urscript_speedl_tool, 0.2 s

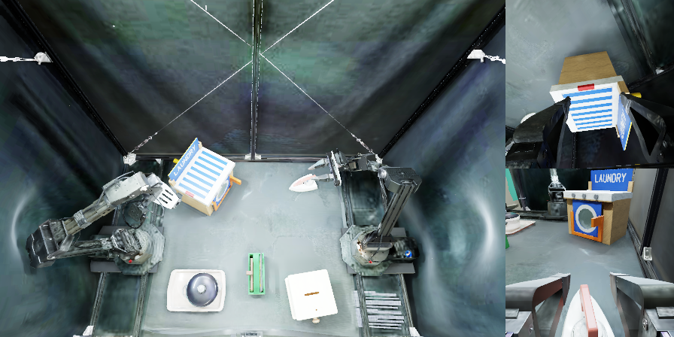R 271 1118 525, -97 18 -14, -14 -1 99, 40. L -281 960 362, 9 98 16, -82 -1 57, 67. Camera 1231, 1 90 44, 100 -1 0

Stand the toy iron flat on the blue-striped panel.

speedl(in_tool([-0.004, 0.002, 0.001, 0.00, 0.00, 0.00]), a=5) # right
rq_move(101) # right
speedl(in_tool([0.000, 0.000, 0.000, 0.00, 0.00, 0.00]), a=5) # left
rq_move(1) # left
